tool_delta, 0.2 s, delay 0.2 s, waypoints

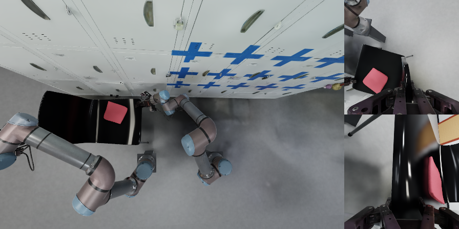R -168 1308 188, -73 66 -20, -67 -74 0, 58. L -645 917 -48, 19 98 0, -96 19 -22, 13. Camera 1327, 9 99 9, 100 -9 0

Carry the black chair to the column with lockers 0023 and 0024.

R498509512499500499490 L497511500500500500487
